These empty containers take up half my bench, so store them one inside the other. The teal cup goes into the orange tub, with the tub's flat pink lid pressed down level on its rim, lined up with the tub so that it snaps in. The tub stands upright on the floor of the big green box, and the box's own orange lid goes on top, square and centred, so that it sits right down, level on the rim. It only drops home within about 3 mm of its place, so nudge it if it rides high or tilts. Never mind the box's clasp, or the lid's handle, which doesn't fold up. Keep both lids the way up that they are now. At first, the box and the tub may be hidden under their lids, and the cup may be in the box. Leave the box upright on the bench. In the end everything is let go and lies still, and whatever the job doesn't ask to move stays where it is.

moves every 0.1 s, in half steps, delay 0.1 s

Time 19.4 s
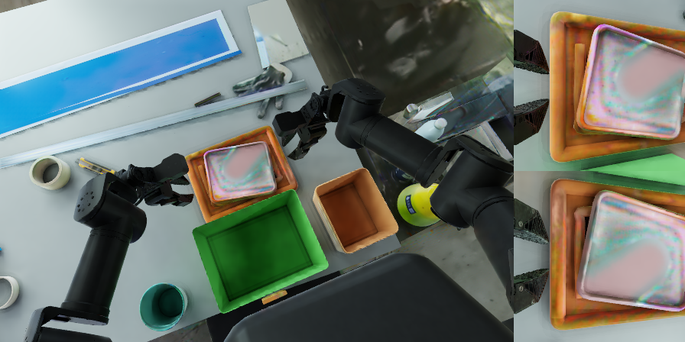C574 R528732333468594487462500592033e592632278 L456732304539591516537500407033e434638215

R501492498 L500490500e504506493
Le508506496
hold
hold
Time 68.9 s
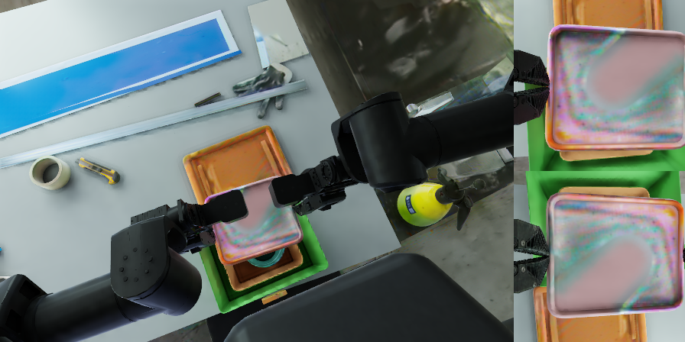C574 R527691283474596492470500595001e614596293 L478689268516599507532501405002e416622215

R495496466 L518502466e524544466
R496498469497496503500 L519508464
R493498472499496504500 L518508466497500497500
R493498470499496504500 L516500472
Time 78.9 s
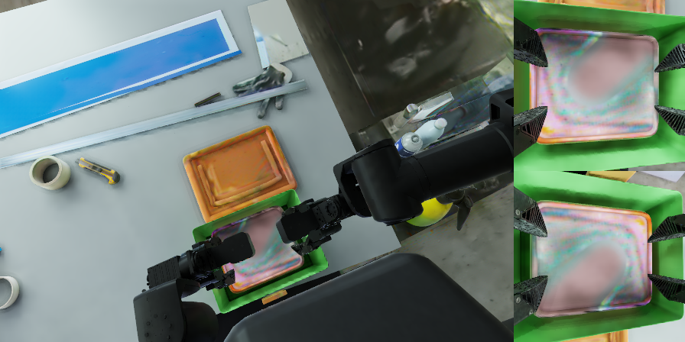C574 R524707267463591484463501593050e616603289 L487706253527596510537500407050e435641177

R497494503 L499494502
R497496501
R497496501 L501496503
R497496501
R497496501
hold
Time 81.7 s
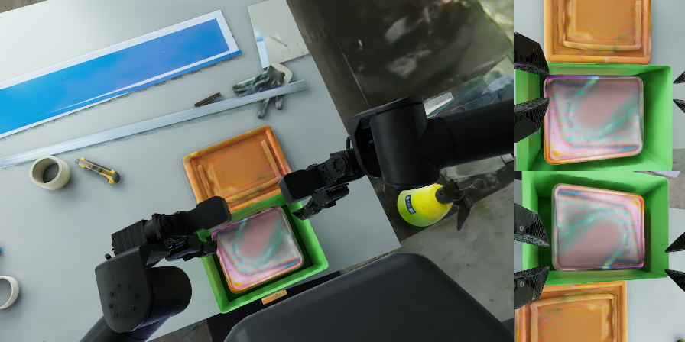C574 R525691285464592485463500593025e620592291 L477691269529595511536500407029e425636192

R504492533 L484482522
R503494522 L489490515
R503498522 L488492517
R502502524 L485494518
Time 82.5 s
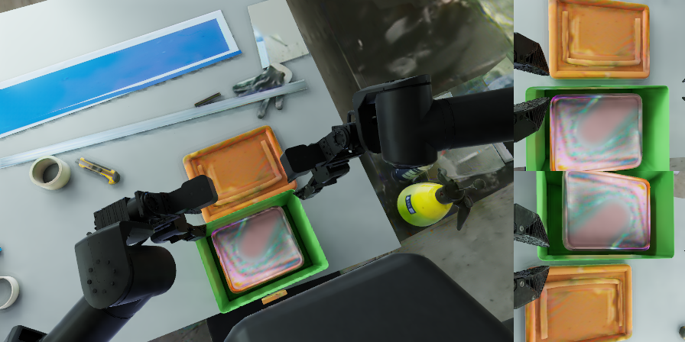C574 R526690296464592486463500593025e621589291 L472686276529595511536500407029e421632198

R502504518 L488494517
R502508518 L490504516501498498500
R502512520501498498500 L490514516e492492504
R504516527 L485520518e492492506
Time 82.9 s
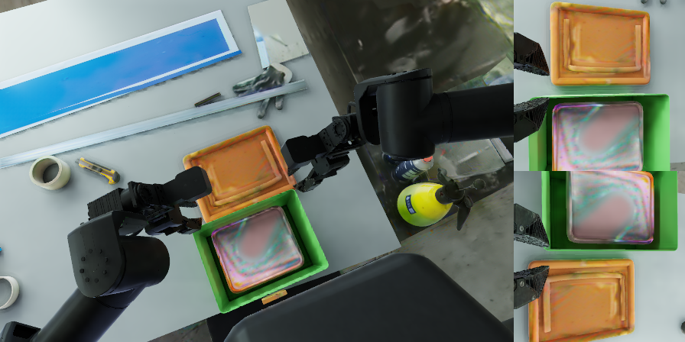C574 R527691300465593486463500593025e620589292 L470687280530595512537500407029e421632200

R500514525 L480518521
R502516524 L485518520
R502516524 L487516521
R504512514 L491510514
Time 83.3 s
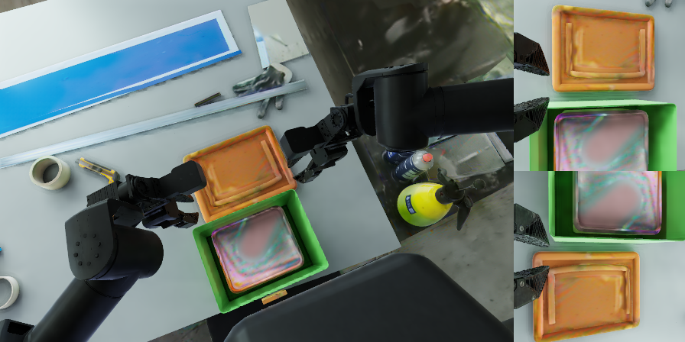C574 R527693306465593486463500593025e619590292 L467691283529595511537500407029e420631201

R503516510 L492514512
R502522511501500498500 L493520515
R505526516 L491524514
R502524518 L491526514501500498500
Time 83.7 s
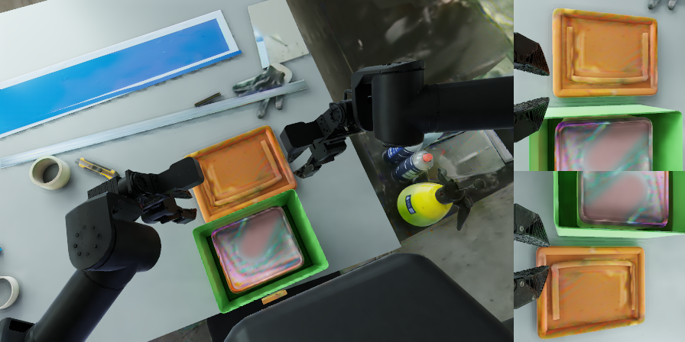C574 R527696309465593487463499593025e617591293 L465694286529595512537500407029e421632202

R504526518 L489526513
R503526516 L490526511
R504518508 L495516509
R502518507 L496516507
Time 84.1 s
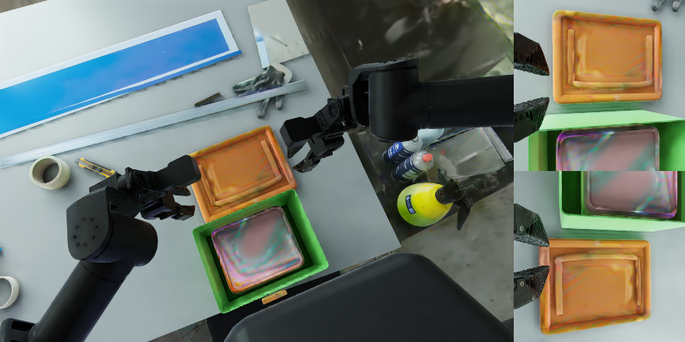C574 R528700313465593487464499593025e615593294 L464699288530595512536500407029e422633202

R502524511 L494522511
R504530512499498497500 L492526512
R504530512 L492526512
R502528511 L491526514
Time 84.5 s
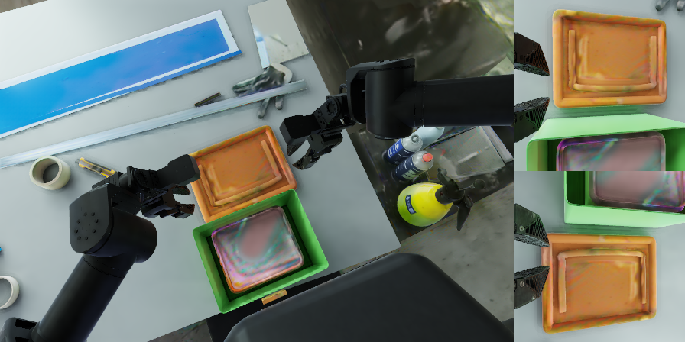C574 R528704317466593487463499593025e613594294 L462703290530595512536500407029e423634203

R502528511 L491526514
R502520505 L495516509
R502522505 L495516509
R503526510 L494522511
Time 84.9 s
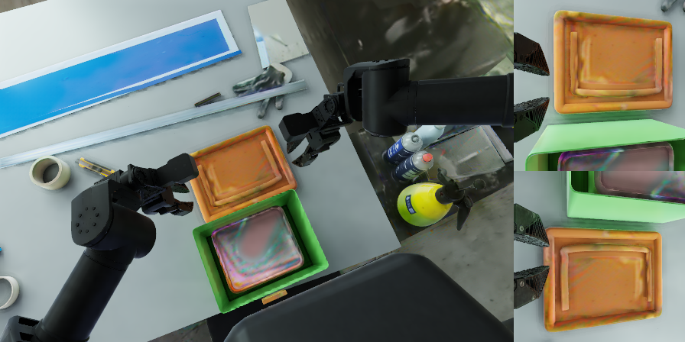C574 R528708320466593487463499593025e611596295 L461707293530595512536500407029e424634204

R505530510499500497500 L492526510501498498500
R503530510 L492526510
R501530509 L492528512
R503532510 L492528512
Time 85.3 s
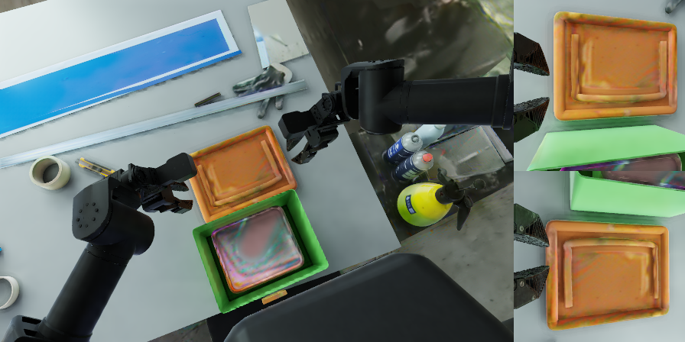C574 R528713323466593487463499593025e608599295 L459713295530594513537500407029e426635206

R503522503 L495516509
R503522503 L496518507
R502526507 L496522511
R505530510501500498500 L494526511
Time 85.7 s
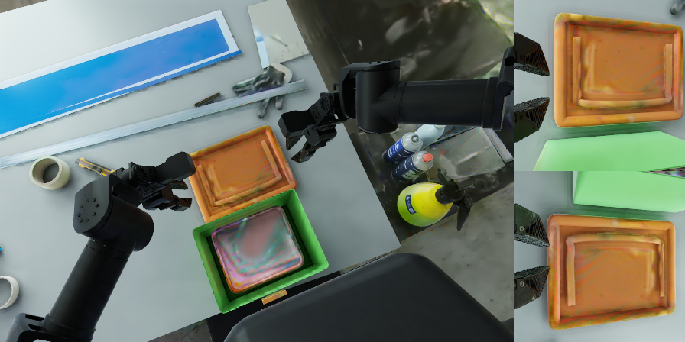C574 R529717325466593487463500593025e606601296 L458717297530594513537500407029e427636207

R503530510 L494526511
R501528509 L494524511
R502526507 L495522509
R502522505 L495518509
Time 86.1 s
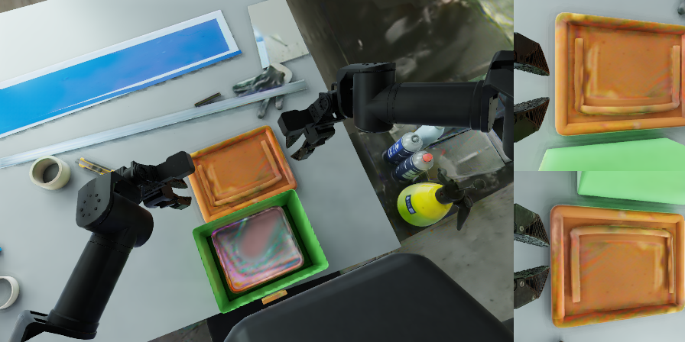C574 R529721328467593488463499593025e603604296 L457721299530594513537500407029e429636209

R503520503 L496518507
R501520503 L497516508
R501518503 L498514506
R501516503499498497500 L498514506
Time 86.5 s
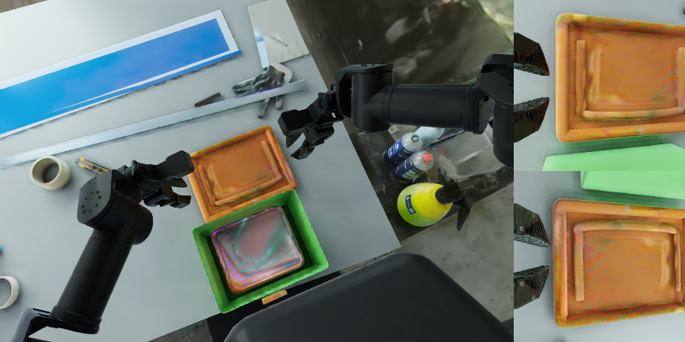C574 R530725330467593488463499593025e600606296 L456724300530594512537500407029e430637211

R501516503 L498512506
R497514501 L498510506
R500514500 L498510506501500498500
R502512501 L499510504
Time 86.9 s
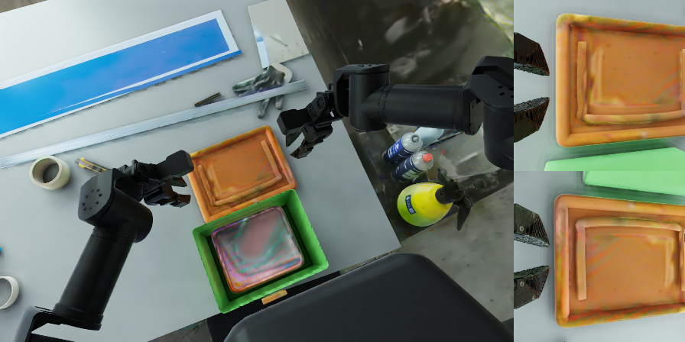C574 R530727331467594487463500593025e598607296 L455727301531594513537500407029e430637212

R502512501 L499510504
R500512500 L498508506
R500512500 L499508504
R500512500 L499510504
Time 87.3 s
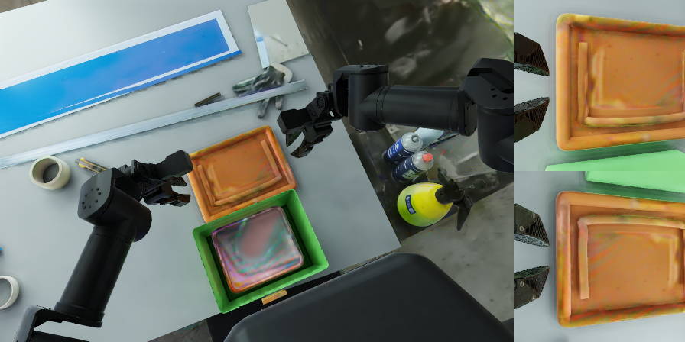C574 R530728332468594487463500593025e596609295 L454728302531594513537500407029e431637214

R499512502 L501510504
R499510502 L501508504
R500510500 L499508504
R500512500 L498510506
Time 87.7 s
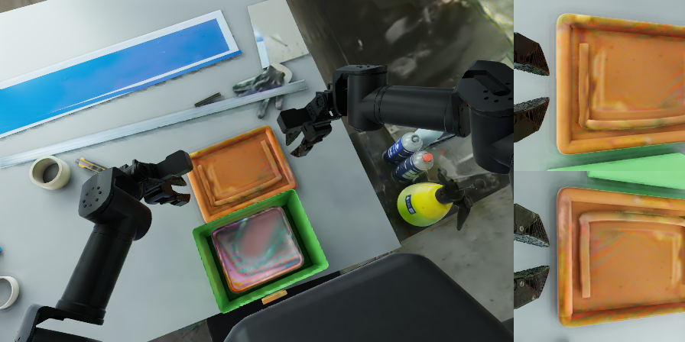C574 R530730333468594487463500593025e595610295 L454730302531594513537500407029e432637215

R499510497 L499506504
R499506497
R499502497
R499502497
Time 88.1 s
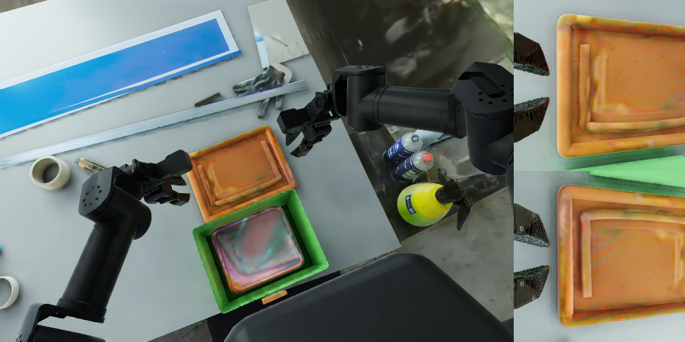C574 R530731333468594487463500593025e594611295 L454731303531594513537500407029e432637215

R499502496
R499502496
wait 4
R496512499501500498480 L502512501501500498477
R496524499501500498480 L504524501501500498477
R495530496500500500487 L502528501500500500484
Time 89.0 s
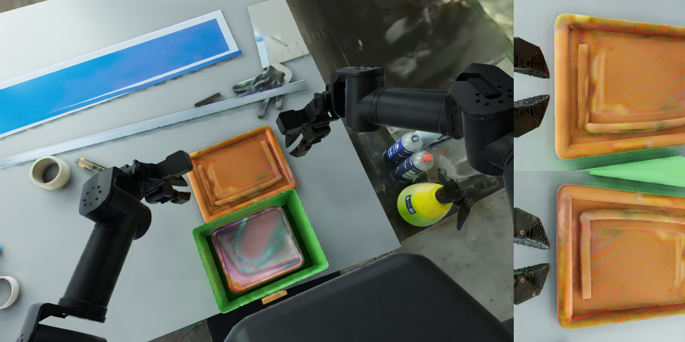C574 R529733333468594487463500593007e592612294 L454733303532594513537500407008e433637216

R499532497 L504528501
R498528499 L502524501
R496528499 L503526499
R496528499 L502526501
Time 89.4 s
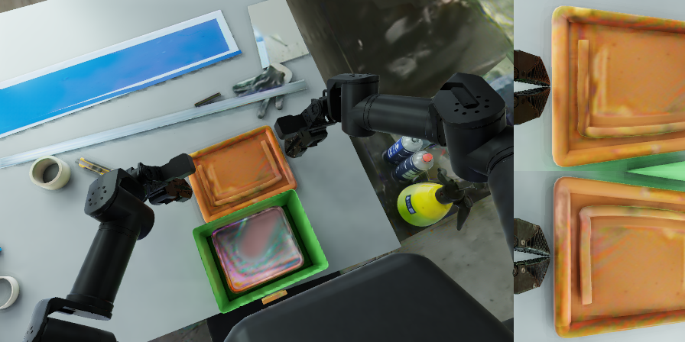C574 R529739333468594487463500593003e588616293 L455738304532594514537501407002e435638218

R499520497 L503520499
R497510497 L504508501
R494502500 L505502504
R492500499 L507500504
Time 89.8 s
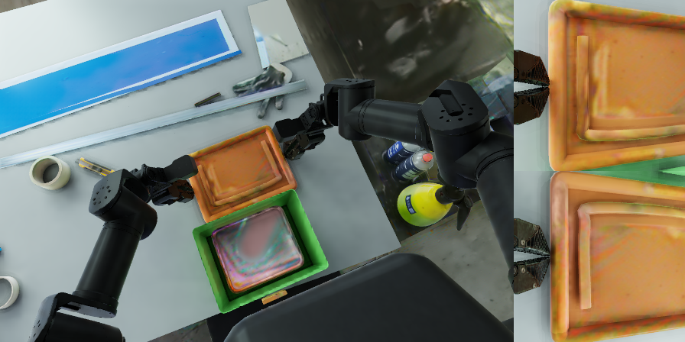C574 R528741332468594487462500593003e585618292 L456741304532594513537500407002e437638219

R490500499 L508500503
R488498498 L511500504
R485498495 L513500505
R485496495 L513498505
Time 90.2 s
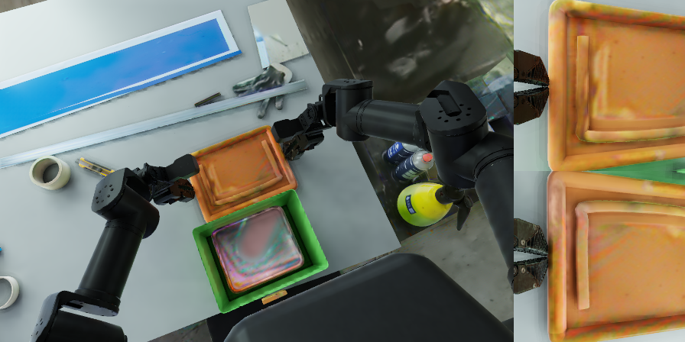C574 R528742332469594487463501593003e584618292 L456741304531594513538500407002e438638220

R485496495 L513498505
R485496495 L513498505
R485496495 L513498505
R487486495 L514486503
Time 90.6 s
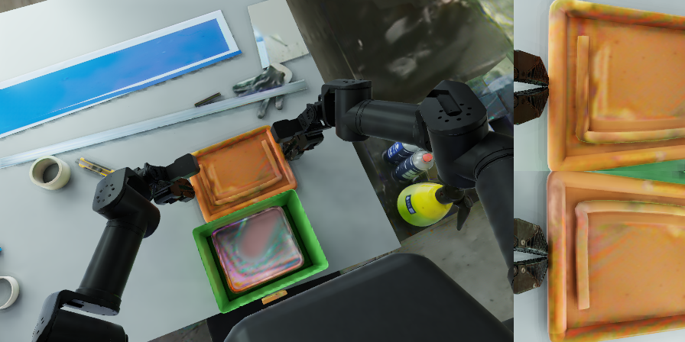C574 R528742332470594488463500593003e585618292 L456741304531594513538500407002e437638220

R487476495 L514476503
R482466498 L509470503
R480462497 L508468503
R482462498 L508466503
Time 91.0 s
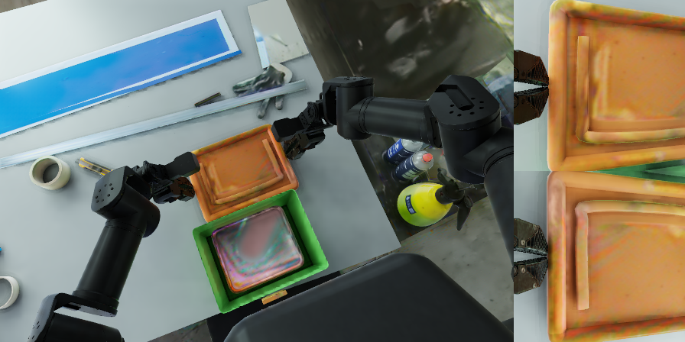C574 R528738332470595488463501593003e588615293 L456737304531594513538500407002e436638218

R482462498 L509466503
R482472498 L509478503
R482484496 L509490503
R483492494 L509496499
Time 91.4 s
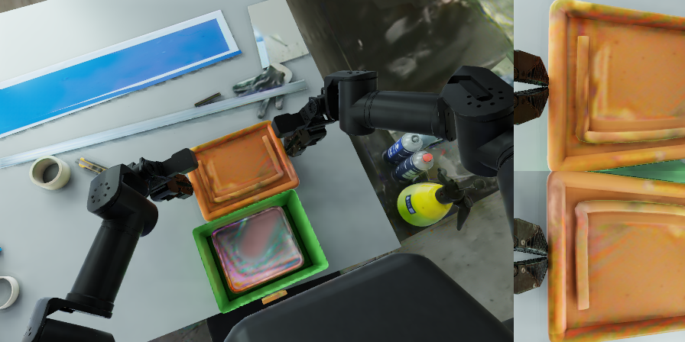C574 R528734332470595488463500593003e591612295 L457733305531594513538501407002e434638217

R481494494 L508496501
R481494494 L508496501
R481494494 L508496501
R481494494 L508496501
R483494494 L508496501
R483494494 L508496501
R481494494 L508496501
R481494494 L508496501
R483494494 L508496501
R481494494 L508496501
R481494494 L508496501
R483482494 L508484503
R482470496 L508474503
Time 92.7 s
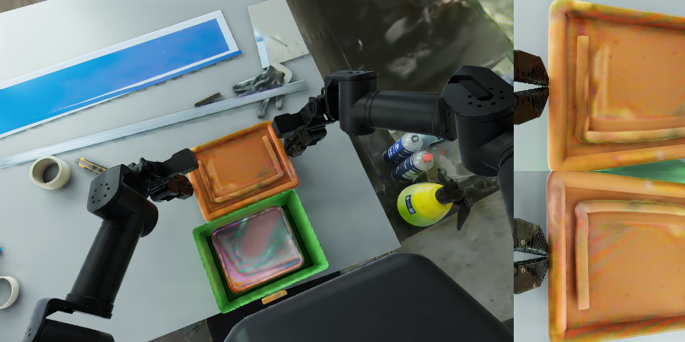C574 R528733332470595488463501593003e592611295 L457732304531594513538500407002e434638217

R482462498 L509468505
R482460498 L509466505
R482462498 L509466505
R482462498 L507466504
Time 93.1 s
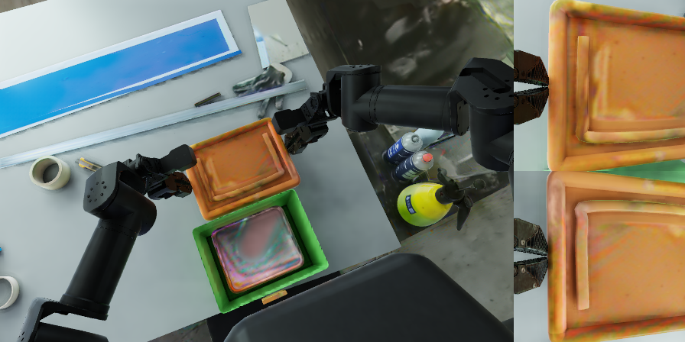C574 R528727333470595488464500593003e595608296 L457726305531594513538500407002e432637216

R480468497 L507472504
R482466498 L507472504
R482464496 L509468505
R482462498 L508464507
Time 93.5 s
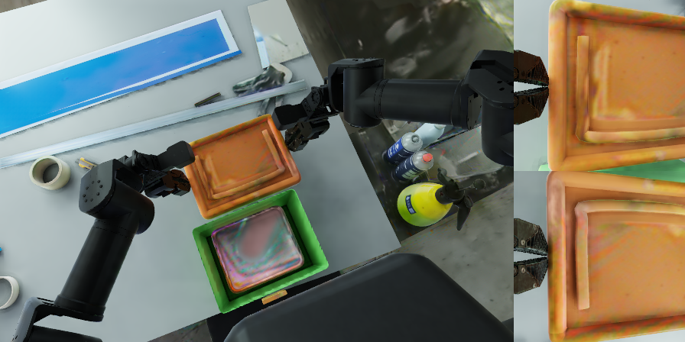C574 R528722333470595488464500593003e597605297 L457721305531594513538500407002e431636215

R482462498 L506464506
R480460497 L506466506
R480460497 L506466506
R480466497 L507472504
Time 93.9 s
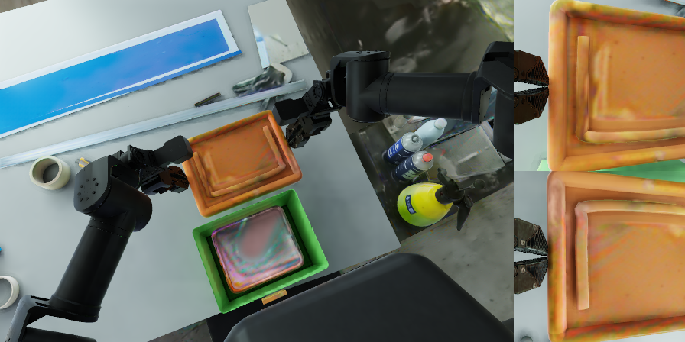C574 R528716333470595488464501593003e600601298 L457715306531594513538500407002e429635215

R480466497 L507470504
R480462495 L508468503
R482458498 L506464506
R482458498 L507466504
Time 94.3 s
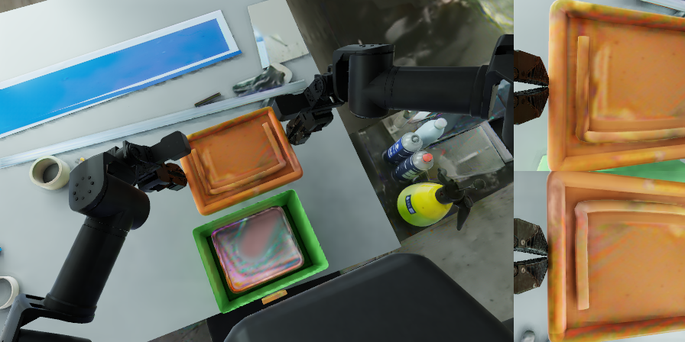C574 R528711333470595488464501593003e602598298 L456710306531594513538500407002e428634215

R480460497 L507466504
R480460497 L507466504
R480466497 L507470504
R481464494 L508470501
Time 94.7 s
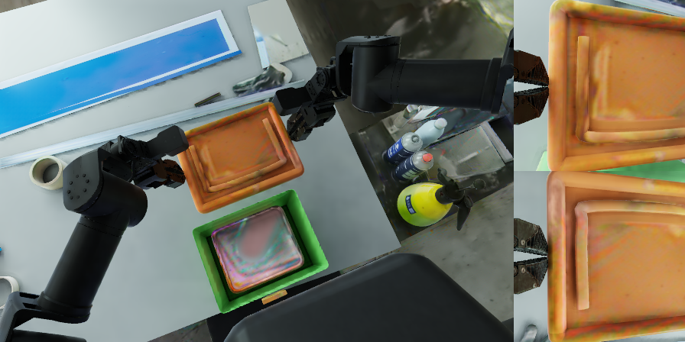C574 R528706334470595488464500593003e604595298 L456704306531594513538500407002e426633215

R483462488 L510468497
R482460490 L510466497
R482460490 L510466495
R483460488 L508466494
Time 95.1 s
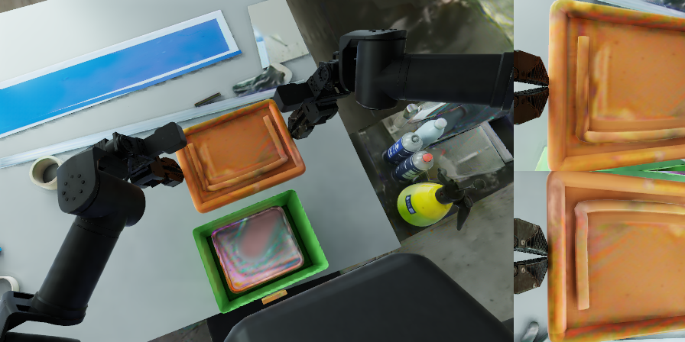C574 R528700333470595488464501593003e606592298 L457698305531594513538500407002e425632215

R483460488 L508466494
R482466490 L508474496
R484468484 L509476492
R485468476 L511476485
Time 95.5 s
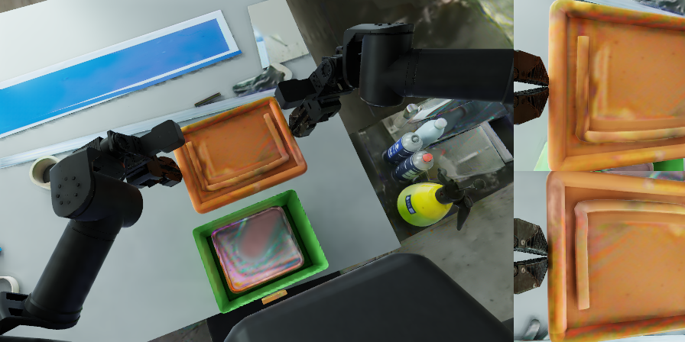C574 R529695331470595488464501593003e609590298 L457693304531594513538500407002e423631214

R486468474 L513476481
R486468474 L513476479
R488466475 L513476479
R488466475 L513476479
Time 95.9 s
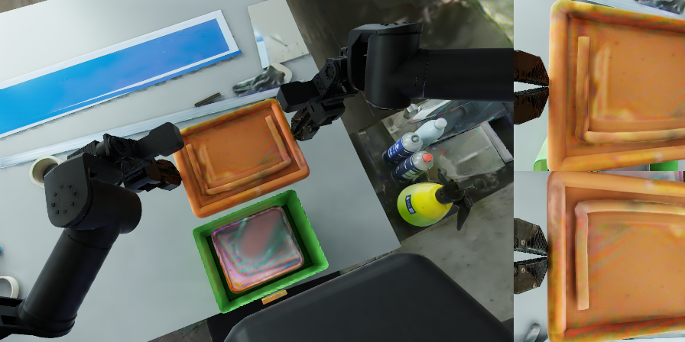C574 R530691327470595488464501593003e612588297 L458689300531594513538501407002e421630211

R486472480 L512482483
R485478476 L513486481
R488480468 L515488474e486490487
R489480465 L517488470e484488484
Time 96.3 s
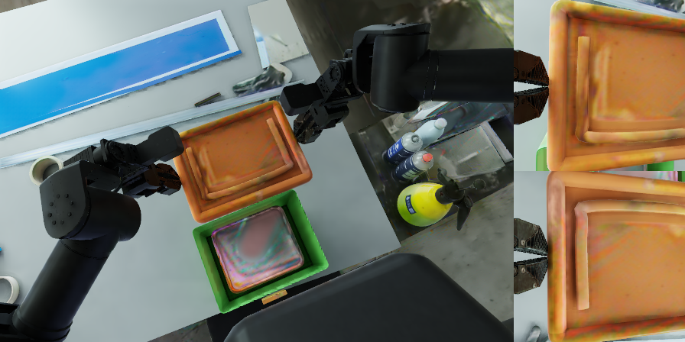C574 R530688324470595488464500593003e615586296 L459686296531594514538501408002e420629209

R489480465 L517490470
R489482465 L517490470
R489482465 L517490470
R489482471 L514490477
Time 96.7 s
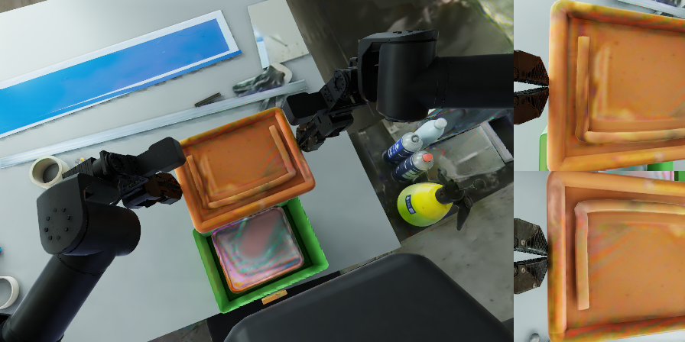C574 R532686318470595488464500593003e618585294 L460684291531594514538501408002e417627205

R489484471 L515494475
R488488466 L516496472
R489490463 L515498467
R490490461 L515496467
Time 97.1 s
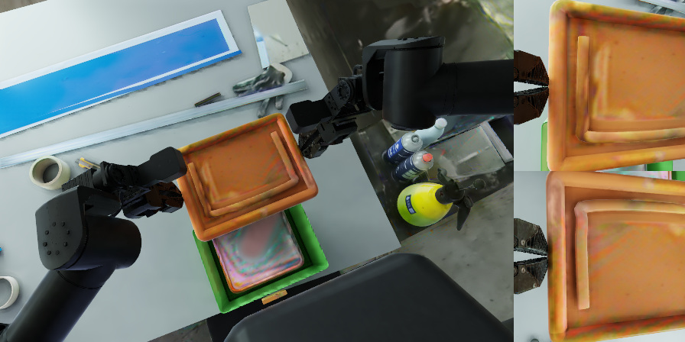C574 R532685314470595489464500593003e620584293 L461684286531594513538501407002e416627201

R491492459 L517496468
R493492458 L517496470
R491492463 L515498475
R491494463 L515498475
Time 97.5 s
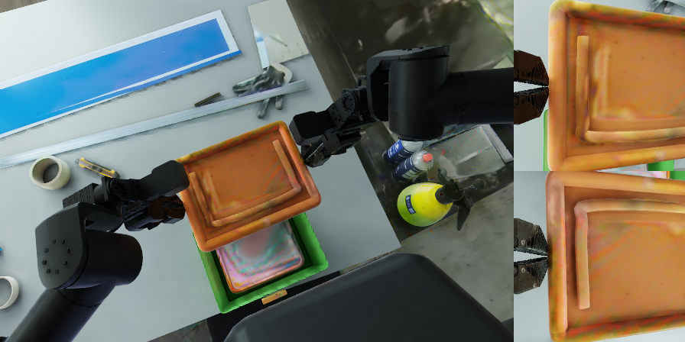C574 R534685309470595489464500593003e622584291 L462684280531594513538501407002e415627197

R493496459 L516498472
R494496456 L517498468
R491496457 L517498468
R491496457 L517498468
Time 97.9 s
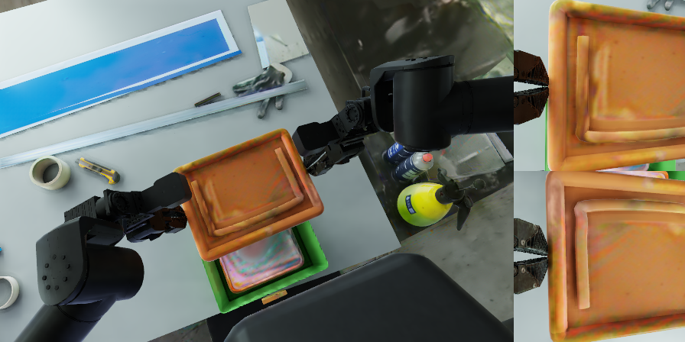C574 R535685303470595489464500593003e624584290 L464684275531594513538501408002e415626193

R492494455 L517498468
R492494461 L515498474
R491496463497496503500 L515500474
R493498459 L516500472
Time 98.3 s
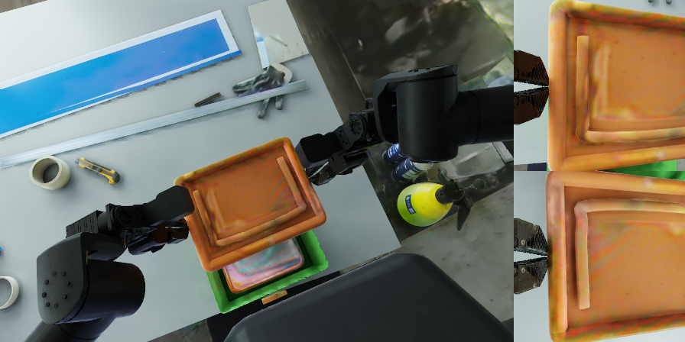C574 R536685298470595489464500593003e626585288 L465684270531594514538501408002e414625189

R492498455 L517502468
R494498456498496506500 L517502468
R493498458498496506500 L517500468
R491498457 L517500468
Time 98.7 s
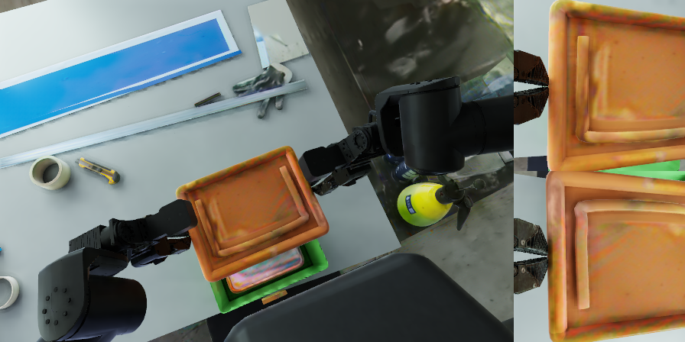C574 R537686292470595489464499593003e627585287 L466685264531594513538501408002e414624184

R491496463 L515500474
R491500463 L515504474
R492504461 L516506472
R493506458 L517508468
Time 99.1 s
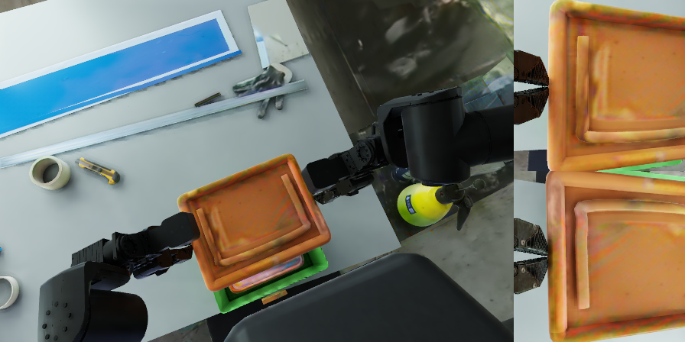C574 R538688288470595489464499593003e628586286 L467687259530594514538501408002e414623180

R493506458 L517506468
R495504460 L519506470
R494504462 L518506472
R493502464 L517506474
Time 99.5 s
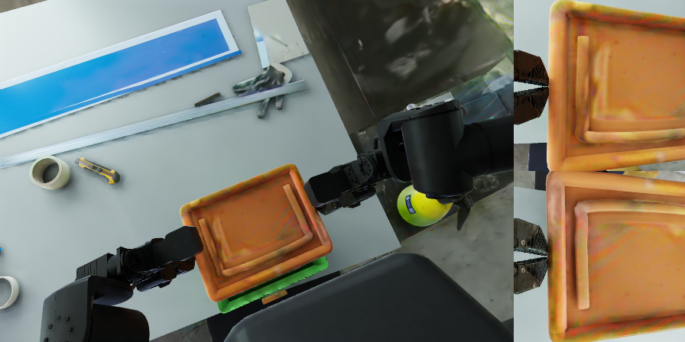C574 R539690282470595489464499593003e629587285 L468689254530594514538501408002e414622175

R491498471 L515502482
R491502476 L513502486
R491506478 L515504488
R489506475 L513508486
